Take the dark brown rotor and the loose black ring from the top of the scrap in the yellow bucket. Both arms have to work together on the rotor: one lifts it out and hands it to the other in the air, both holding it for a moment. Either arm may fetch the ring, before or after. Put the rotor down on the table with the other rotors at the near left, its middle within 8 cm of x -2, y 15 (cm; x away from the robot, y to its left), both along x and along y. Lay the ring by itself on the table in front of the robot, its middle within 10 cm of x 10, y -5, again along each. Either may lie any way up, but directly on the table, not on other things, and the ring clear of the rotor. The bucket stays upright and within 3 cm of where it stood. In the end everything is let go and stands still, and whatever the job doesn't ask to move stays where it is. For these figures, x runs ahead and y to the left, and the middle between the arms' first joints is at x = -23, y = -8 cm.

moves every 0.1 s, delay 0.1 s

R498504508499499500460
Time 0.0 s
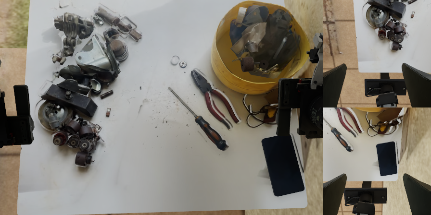C577 R566667281500588547600498503087 L426666276497587549600502504087

R496508516498499500460
R494514528496498500470
R492515537497498500492
R492511540499498500495
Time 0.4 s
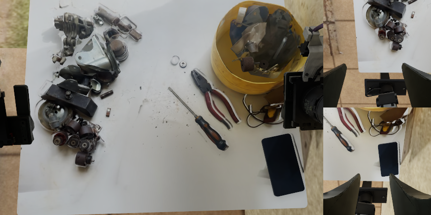C577 R563675289497592539600500507041 L426666276497587549600502504087

R492507540500498500500
R492505541501499499500
R492507542501499499500
R492511541500499499500
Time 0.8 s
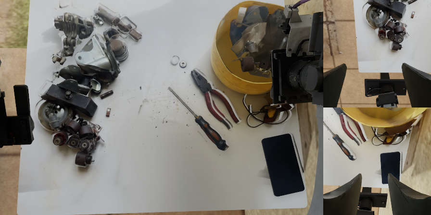C577 R560681301496594534599500510040 L426666276497587549600502504087

R493514541500499500500
R493514539500499500500
R494518535
R494519530502499500500
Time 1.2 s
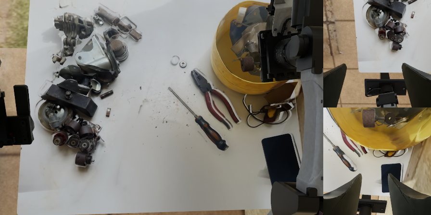C577 R558688310495595530599501512040 L426666276497587549600502504087

R495517525
R495517520
R496517516
R496517511
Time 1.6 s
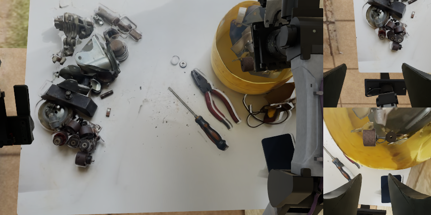C577 R557694318495594532599501513040 L426666276497587549600502504087

R497516508499501500500
R497513507
R497512507
R497511507
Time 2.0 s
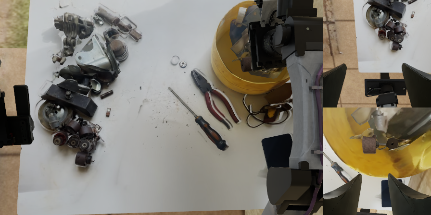C577 R557697319495595532599501513040 L426666276497587549600502504087

R497511507
R497512507
R498510506
R498507504
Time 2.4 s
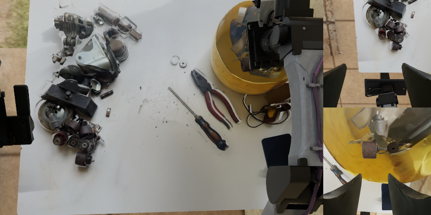C577 R557700320495595531599501513040 L426666276497587549600502504087

R498504504
R498503504
R498503504
R498503504
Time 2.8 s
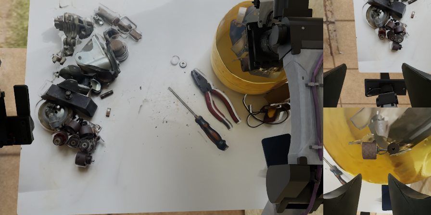C577 R556700320495595532599501513040 L426666276497587549600502504087

R499503503
R499502501
hold
hold
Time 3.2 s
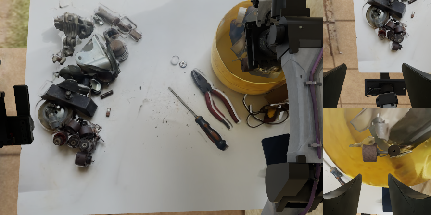C577 R556701321495595531599501512040 L426666276497587549600502504087

hold
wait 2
R498508501500497500500
R495515502500495500500
R494518500499494500500
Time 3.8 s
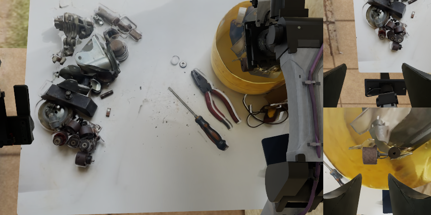C577 R555705321495595531599501513040 L426666276497587549600502504087

R495510499500494500500
R497506500500496500500
R498504502501497500500
R498505503
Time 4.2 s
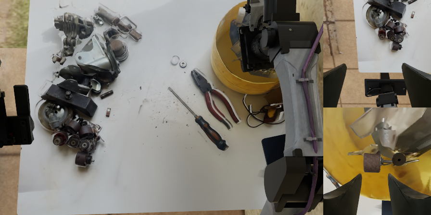C577 R555708322495595531599500515040 L426666276497587549600502504087

R498506502
R499507501
R499507502
R499507502
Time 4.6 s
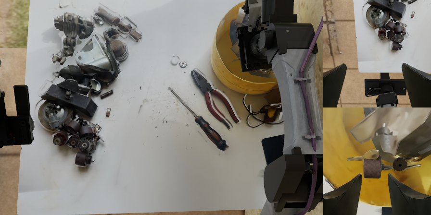C577 R554711323495595531599500516040 L426666276497587549600502504087

R499505501
R499504500
R499503500
R499502500
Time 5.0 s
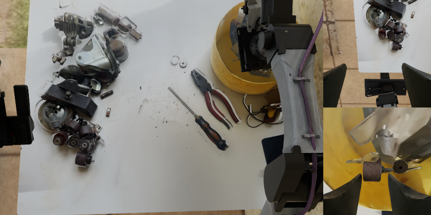C577 R554711323495595531599500516040 L426666276497587549600502504087

R499502500
R499502500
hold
hold
hold
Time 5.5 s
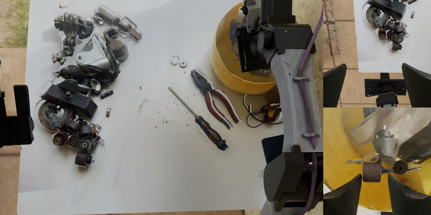C577 R555712323495595531599500517040 L426666276497587549600502504087

hold
hold
R499499500500500500460
R499499500500500500460
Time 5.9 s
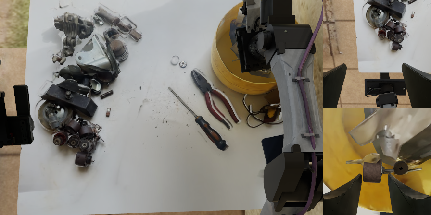C577 R554712323494595531598500518023 L426666276497587549600502504087

R500499501500500500478
R500499501500500500477
R500499501500500500477
R500489499502498501490 L507502500499502497469
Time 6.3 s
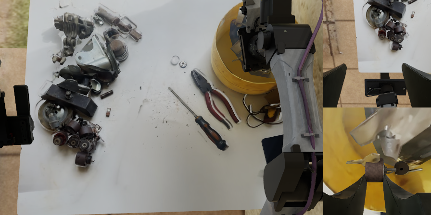C577 R554712323494595531598500518024 L426666276497587549600502504081

R500480497503497502490 L514504501497503495469
R499466494506493504490 L526507502495506491482
R499451491509491505490 L535509502494508487500
R498439492513490506490 L539507503495509485500
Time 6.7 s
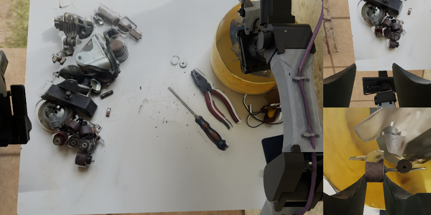C577 R553712320490596527597504524024 L430669276503590544600497500057

R496435490518488507490 L544506502494510483500
R493437487522487508490 L549508502493511481500
R492451485518488507490 L542505502494509483500
R488467479515487508490 L543505501494509483500
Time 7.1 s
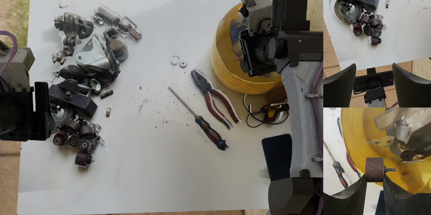C577 R549696316477589540592507538024 L443673278522591535598480490057

R485480477515486509490 L546506501493510482500
R488484478512488507490 L541505500494509483500
R486481476514487508490 L543507499492509482500
R484480477516486509490 L546508499491510481500
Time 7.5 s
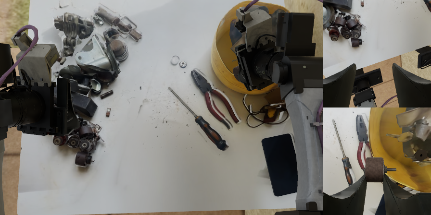C577 R545696311467583544587509549024 L453675279535589528593468485057

R486482477513488508490 L542507500492509483500
R484482477514487508490 L543507500492510482500
R482483477516486509490 L546506501493510481500
R485484478513487508490 L541505500494509483500
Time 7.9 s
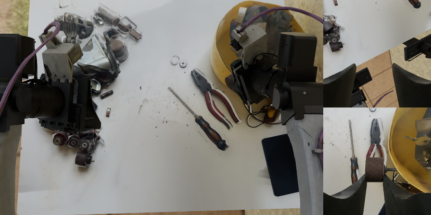C577 R540696304454575547579510561024 L465678279550585517586453479057

R483483477514486509490 L543505499492509482500
R481483477516485509490 L545505500491510481500
R484485477514488508490 L541504500492509483500
R483484476514487509490 L543505499492509482500
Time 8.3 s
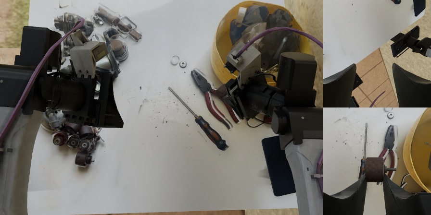C577 R535696297442566548569509572024 L477682280563577505576440476057

R481485475515485510490 L545504499492510480500
R483486478513487508490 L540502498492509482500
R482485477514486509490 L541504498491509481500
R480485476516485509490 L544503499491510480500
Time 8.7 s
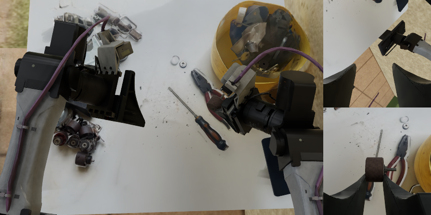C577 R530695291432556546559506581024 L487685282573568494565428475057

R482487477514486509490 L539501497491509482500
R483486477513487508490 L538501497492508483500
R484487479512488508490 L534497500495507483500
R485488480511488507490 L532495499494507484500
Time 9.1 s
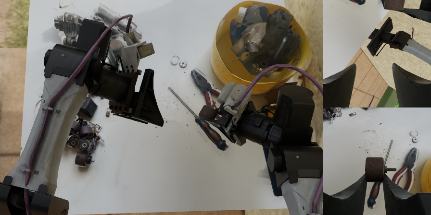C577 R525694284422545542548500588024 L499689281581555482551417477057

R487488482510490507490 L528496499494507486500
R489488486509492506490 L522493501497505488500
R491488487508493505490 L519489501500504488500
R491489488507493504490 L517488502501504488500
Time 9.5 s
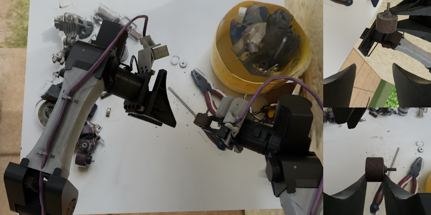C577 R522694281417540539542498591024 L504690281584548475544413481057

R492490488507494504490 L517490502501504489500
R492490489507494504490 L517492503500504490500
R492490489507494504490 L517492502501504490500
R492490489507494504490 L516491503501504490500
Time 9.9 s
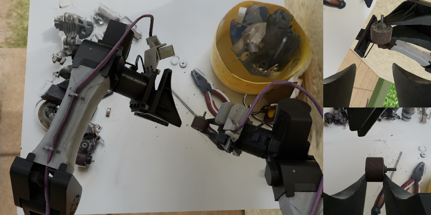C577 R521694280415537538539496592024 L507691281585544472541410482057

R493490489506495503490 L514491502502503491500
R494490491505496503490 L511491502502503492500
R496490493504497502490 L509490501502502493500
R497491494504498502490 L507490501502502494500
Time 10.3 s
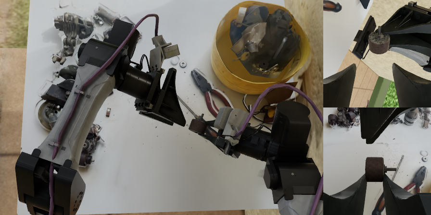C577 R520693279414535536537494593024 L509691282586542471538409481057

R497491494504498502490 L507491501502502494500
R497492494503498502490 L507491501502502494500
R497493495503498502490 L507491501502502494500
R498496497 L505492501501501495500
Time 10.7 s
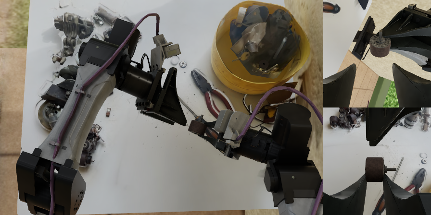C577 R519691277413533536535492593024 L510690282587540471535408480057

R499498499 L503495500501501497500
L501497500
hold
hold
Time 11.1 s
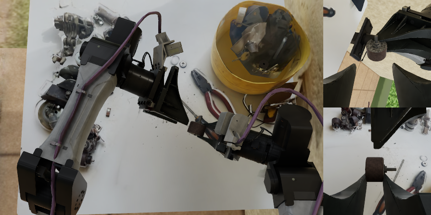C577 R519691277412532535535492593024 L511688282588538471532408478057

hold
hold
L506502497
L511504493
L514505490
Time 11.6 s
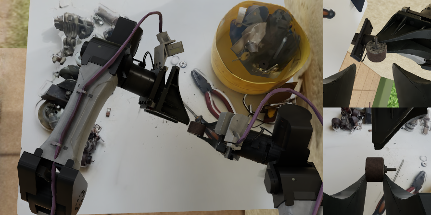C577 R519691277412532535535492593024 L513689283588538471531408475057

L511504486495499502500
L508499487496498502500
L505495488497498502500
L503493489498498502500
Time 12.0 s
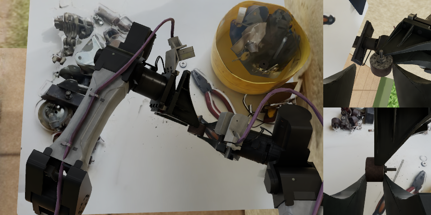C577 R519691277412532536535492593024 L518693281588537469531408478057

L503494490
L502495491
L503496490
L501495491
